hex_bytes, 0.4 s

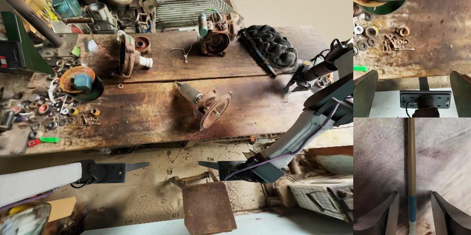R 645 531 372, 21 94 25, 81 -2 -59, 38. L -371 237 215, -1 86 50, 100 1 1, 87. Camera 548, 2 94 34, 100 -2 0

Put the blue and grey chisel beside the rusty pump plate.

7ED7FF82A8077FE806FFF800800800800800800000
